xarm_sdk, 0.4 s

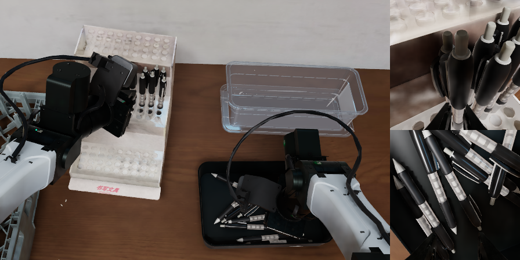R 320 -256 73, 17 1 -99, 93 -34 16, 32. L 510 35 204, 73 -53 -44, -58 -81 0, 9. Camera 2 -7 879, 53 -10 -84, -4 -100 9
right.set_servo_cartesian([319.6, -256.1, 73.5, 171.0, -3.6, 70.5])
right.set_gripper_position(292)
left.set_servo_cartesian([510.1, 34.6, 204.4, 179.8, -64.1, -35.5])
left.set_gripper_position(84)

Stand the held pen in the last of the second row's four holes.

right.set_servo_cartesian([329.8, -256.0, 62.4, 172.1, -0.8, 88.2])
right.set_gripper_position(303)
left.set_servo_cartesian([509.5, 35.4, 197.6, 178.5, -63.0, -33.9])
left.set_gripper_position(0)
